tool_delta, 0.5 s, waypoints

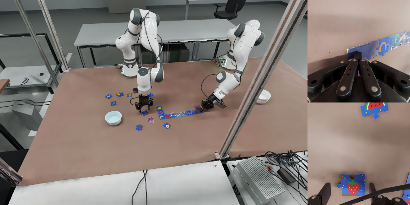R -71 960 941, 0 100 -1, 91 1 41, 67. L 377 971 959, -56 82 -8, -82 -57 -11, 0. Camera 987, 0 68 73, 100 0 0

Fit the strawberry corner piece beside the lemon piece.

R496497518499501501499 L500498505500500500499
